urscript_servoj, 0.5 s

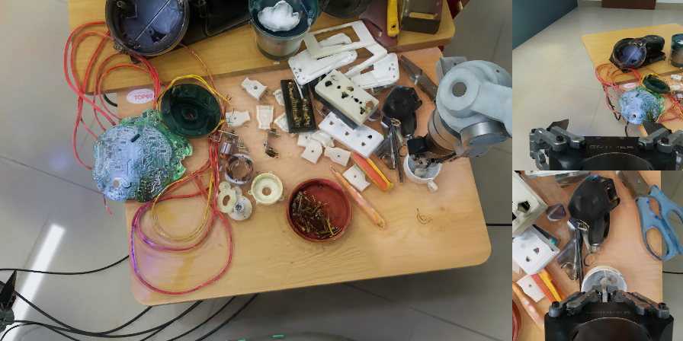R joints 12 35 -79 89 134 -36 45, 412 -315 26, 0 -1 -100, -6 -100 1, 7. L joints 108 -78 -74 -135 -15 34 41, 300 347 249, 79 -18 -59, -25 -97 -4, 104. Camera 132 8 1073, 28 -4 -96, -14 -99 0
servoj([0.2067, 0.6029, -1.3762, 1.5526, 2.3472, -0.6320, 0.7772]) # right
rq_move(238) # right
servoj([1.8849, -1.3591, -1.2854, -2.3608, -0.2635, 0.5883, 0.7155]) # left
rq_move(0) # left

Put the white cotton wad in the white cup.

rq_move(199) # right
